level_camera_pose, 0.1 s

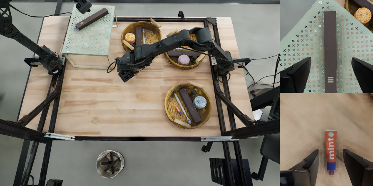R -34 837 437, -19 94 28, 78 -3 62, 33. L -261 607 662, 28 93 23, 62 1 -79, 56. Camera 854, 0 94 34, 100 0 0
R491709359481594528578497562033 L435652415528593523562501421056

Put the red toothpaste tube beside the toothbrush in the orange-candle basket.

R492710359481594528578497562031
